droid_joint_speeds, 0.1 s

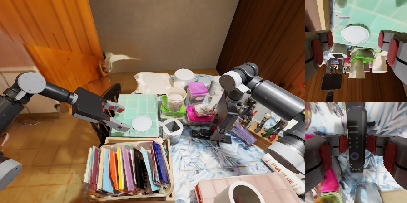R joints -36 94 -132 47 30 -93 -44, 505 -340 37, 2 -1 -100, -96 26 -2, 35. L joints -134 -84 122 -75 -53 78 -140, 549 141 132, 21 -62 -76, 96 29 3, 106. Torso joints 62. Base. Camera 77 -4 739, 70 -1 -71, -2 -100 -1

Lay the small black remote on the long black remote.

[-0.03, 0.01, -0.01, -0.08, 0.00, 0.06, -0.01, 0.68, 0.00, 0.00, 0.00, 0.00, 0.00, 0.00, 0.00, 0.00, 0.000, 0.000, 0.000, 0.00]
